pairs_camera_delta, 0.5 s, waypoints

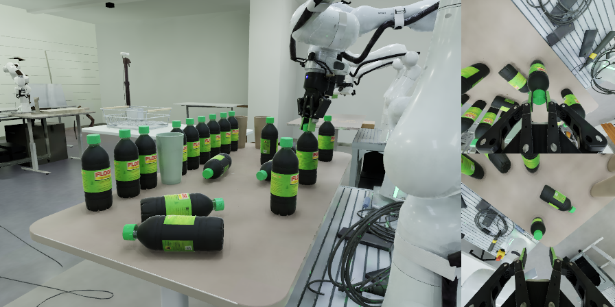R 405 -234 1275, 1 97 23, -28 -22 93, 55. L 240 -82 967, -15 98 12, 37 17 -91, 32. Camera 315, 1 -98 -22

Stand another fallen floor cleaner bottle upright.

R: position x=+0 y=+1 z=+0 rotation rx=+0.3 ry=+0.3 rz=-0.3 grip=+1 | L: position x=+1 y=+5 z=+1 rotation rx=+0.0 ry=+0.0 rz=+0.6 grip=-32
